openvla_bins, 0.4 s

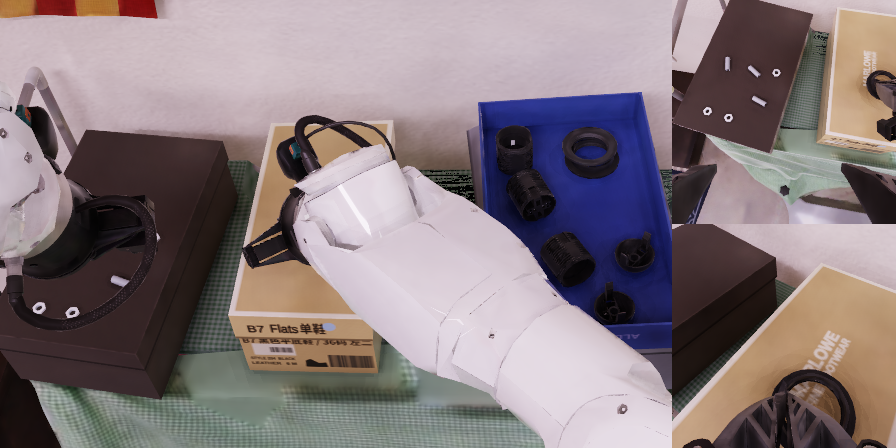R -36 8 1051, -24 2 97, 88 -42 23, 2. L -201 26 862, 10 22 97, 99 -13 -7, 88. Camera 957, -14 -61 -78

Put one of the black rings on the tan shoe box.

121 134 135 128 128 128 0 128 128 128 128 128 128 255
